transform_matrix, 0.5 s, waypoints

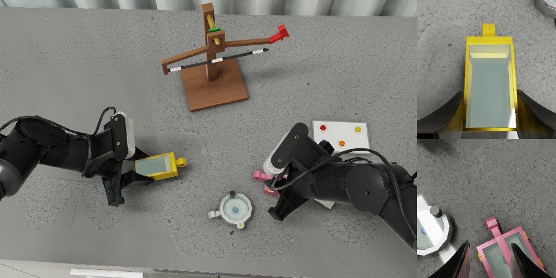R 264 -86 77, 35 48 -80, 81 -58 0, 33. L 280 164 51, 16 -62 -77, -97 -24 0, 40. Camera -1 -5 715, 46 7 -88, 6 -100 -4
right matrix: 0.467 0.812 0.349 0.264 0.652 -0.583 0.484 -0.086 0.597 0.001 -0.802 0.077; gripper: 0.033
left matrix: 0.182 -0.971 0.155 0.280 -0.748 -0.239 -0.619 0.164 0.638 -0.003 -0.770 0.051; gripper: 0.040

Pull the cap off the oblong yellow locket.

right matrix: 0.604 0.509 0.613 0.236 0.032 -0.784 0.620 -0.056 0.796 -0.355 -0.490 0.100
left matrix: 0.161 -0.975 0.151 0.217 -0.689 -0.221 -0.690 0.111 0.707 0.007 -0.708 0.088; gripper: 0.000
